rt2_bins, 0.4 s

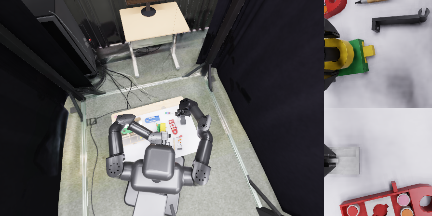R 507 -174 42, 0 0 -100, -15 99 0, 5. L 293 -19 85, 25 2 -97, -8 100 0, 52. Camera 66 -6 1294, 38 2 -92, 8 -100 2

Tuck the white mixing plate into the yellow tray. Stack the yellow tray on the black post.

0 128 128 128 128 128 128 255 128 128 123 128 128 128 229
